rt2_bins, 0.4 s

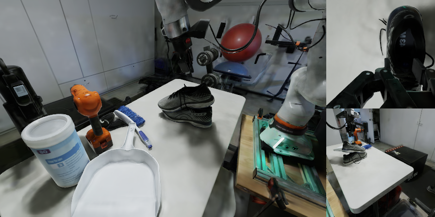R 473 178 262, -29 -30 -91, -18 95 -26, 38. Camera 299 748 451, 39 -74 -55, -87 -49 3

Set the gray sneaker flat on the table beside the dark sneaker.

0 117 113 94 127 127 126 144
